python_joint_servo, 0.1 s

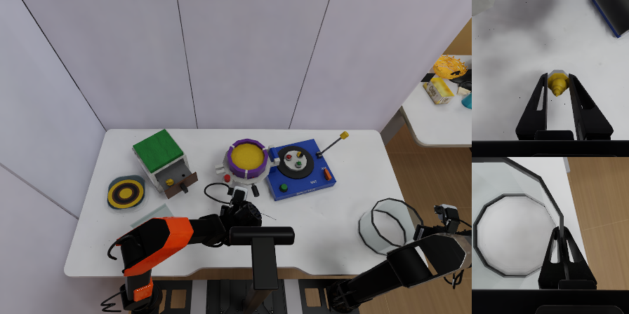R joints -75 90 -55 31 37 -52, 179 -566 99, 62 -15 -77, -24 -97 0, 4. L joints -66 104 -61 6 35 -37, 260 11 71, 67 -21 -71, -27 -96 4, 23. Camera -81 49 943, 53 -2 -85, -1 -100 2
right.servo_j([-1.303, 1.572, -0.961, 0.543, 0.649, -0.910])
right.gripper.move(0.004)
left.servo_j([-1.150, 1.819, -1.064, 0.097, 0.606, -0.638])
left.gripper.move(0.023)

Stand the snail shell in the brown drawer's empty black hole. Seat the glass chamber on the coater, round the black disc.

right.servo_j([-1.284, 1.542, -1.082, 0.680, 0.647, -0.884])
right.gripper.move(0.000)
left.servo_j([-1.070, 1.755, -1.143, 0.255, 0.567, -0.679])
left.gripper.move(0.000)
